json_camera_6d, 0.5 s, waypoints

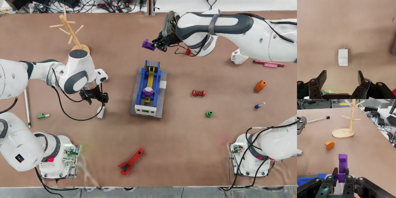R 31 -287 910, -71 6 70, 20 -94 28, 17. L -281 29 971, -3 58 82, 99 12 -5, 70. Camera 1039, 0 -34 -94
{"right": {"position": [0.031, -0.287, 0.910], "rotation": [-0.676, -0.333, -0.658, 0.195, -0.941, 0.275], "gripper": 0.017}, "left": {"position": [-0.281, 0.029, 0.971], "rotation": [0.132, -0.807, 0.575, 0.991, 0.124, -0.052], "gripper": 0.070}}

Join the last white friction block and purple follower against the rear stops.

{"right": {"position": [0.031, -0.287, 0.910], "rotation": [-0.676, -0.332, -0.658, 0.195, -0.941, 0.275], "gripper": 0.000}, "left": {"position": [-0.284, 0.052, 1.016], "rotation": [0.129, -0.801, 0.585, 0.991, 0.124, -0.048], "gripper": 0.070}}
